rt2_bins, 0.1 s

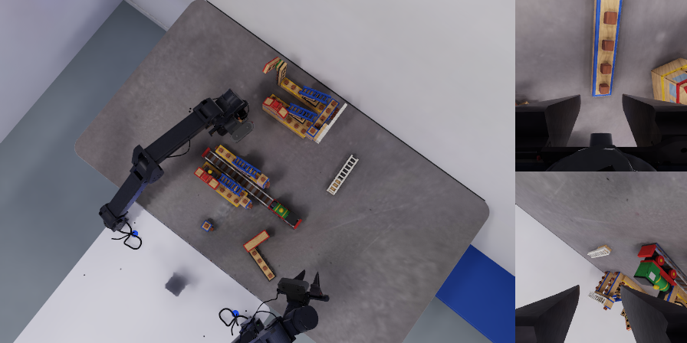R 272 -331 183, 81 12 -57, -47 72 -51, 44. L 537 181 76, 25 -16 -95, 92 -28 29, 44. Camera 296 -116 1526, 10 9 -99, 61 -79 -1

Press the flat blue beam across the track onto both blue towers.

0 128 128 128 128 128 128 127 130 129 126 130 128 127 125
